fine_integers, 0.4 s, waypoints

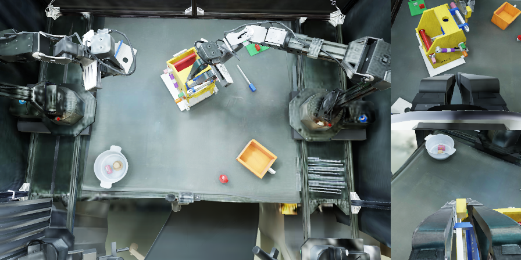R 34 2 265, -45 74 -50, 85 52 0, 10. L 39 197 327, 8 -65 -76, -99 -13 1, 0. Camera -267 -11 1064, 19 0 -98, 2 -100 1
3364,243,26547,-10517,-18752,-6117,1016,3934,19702,32671,19360,-16959,7089,0

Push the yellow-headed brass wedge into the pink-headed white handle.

3144,267,25774,-10472,-18750,-5969,0,3943,19713,32691,19358,-16947,7101,0
